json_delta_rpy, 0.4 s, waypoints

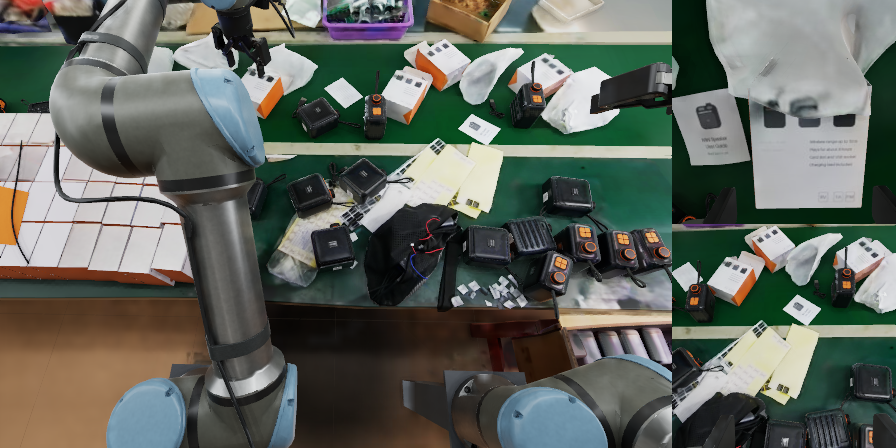R 376 -337 432, 50 2 -86, 1 -100 -2, 88. L 800 271 102, -10 4 -99, -41 -91 0, 87. Camera 76 8 752, 40 2 -92, 2 -100 -2

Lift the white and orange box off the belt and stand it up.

{"right": {"position": {"x": 4.7, "y": 15.1, "z": -15.0}, "rotation": {"roll": 0.6, "pitch": -2.1, "yaw": 2.1}}, "left": {"position": {"x": 5.2, "y": -9.9, "z": -20.0}, "rotation": {"roll": 0.1, "pitch": 0.1, "yaw": -0.1}, "grip": 0.36}}
